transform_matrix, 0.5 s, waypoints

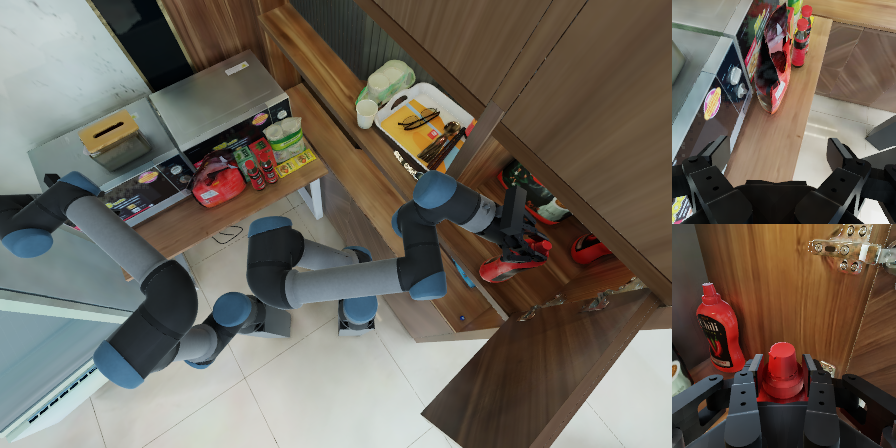R 53 -575 665, -34 -87 -35, -93 36 1, 34. L 307 562 428, 45 -43 -79, -70 -72 -1, 85. Camera -135 -132 1312, 37 -1 -93, -3 -100 0
right matrix: -0.122 -0.932 -0.342 0.053 -0.327 0.363 -0.872 -0.575 0.937 0.005 -0.349 0.665; gripper: 0.034
left matrix: 0.562 -0.697 0.445 0.307 -0.551 -0.717 -0.426 0.562 0.616 -0.006 -0.787 0.428; gripper: 0.085

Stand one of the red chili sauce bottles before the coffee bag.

right matrix: -0.126 -0.924 -0.361 0.052 -0.320 0.382 -0.867 -0.565 0.939 0.006 -0.344 0.667; gripper: 0.000
left matrix: 0.562 -0.697 0.446 0.307 -0.552 -0.717 -0.425 0.562 0.616 -0.007 -0.788 0.428
